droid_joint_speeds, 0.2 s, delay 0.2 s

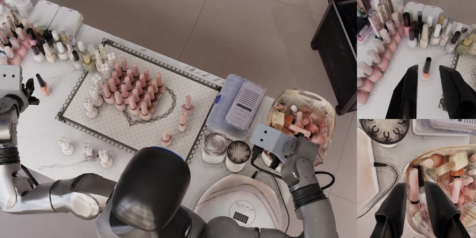R joints -79 -91 59 -21 30 37 64, 279 -182 145, 23 30 -93, 97 -8 22, 19. L joints 27 63 66 -4 -63 58 -13, 210 442 166, 78 27 -56, 33 -95 0, 22. Camera -163 -116 1320, 34 14 -93, 38 -93 0

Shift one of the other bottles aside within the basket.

[-0.01, 0.20, 0.11, 0.17, -0.15, -0.05, 0.11, 0.78, 0.00, 0.00, 0.00, 0.00, 0.00, 0.00, 0.00, 0.72]
